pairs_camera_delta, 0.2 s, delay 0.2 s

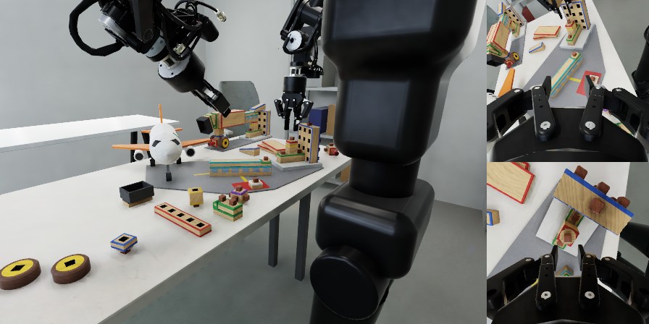R 162 -118 913, -3 96 27, 74 20 -64, 32. L -57 -126 620, 41 33 85, 65 55 -53, 50. Camera 296, 0 -96 -29

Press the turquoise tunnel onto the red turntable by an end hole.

R: position x=+4 y=+13 z=+11 rotation rx=+1.5 ry=+0.8 rz=-1.3 grip=-1 | L: position x=+0 y=+0 z=+0 grip=+2
